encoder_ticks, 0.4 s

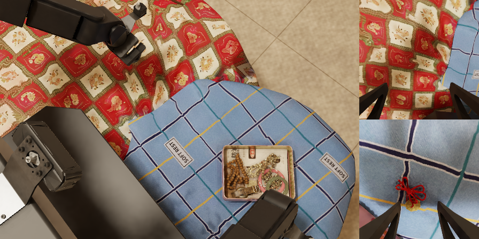R joints -28 10 21 -41 -84 -67 17, 399 -290 33, -3 -14 -99, -96 -27 7, 54. L joints 47 -54 -86 95 93 46 -37, 387 327 208, 19 2 -98, 12 -99 1, 89. Camera 137 -203 1285, 21 25 -95, 77 -64 0
1731,2164,2292,1585,1093,1281,2238,54,2585,1432,1072,3134,3107,2574,1626,89

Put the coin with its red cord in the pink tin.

1702,2150,2282,1671,1092,1333,2226,54,2585,1432,1072,3134,3107,2574,1626,90
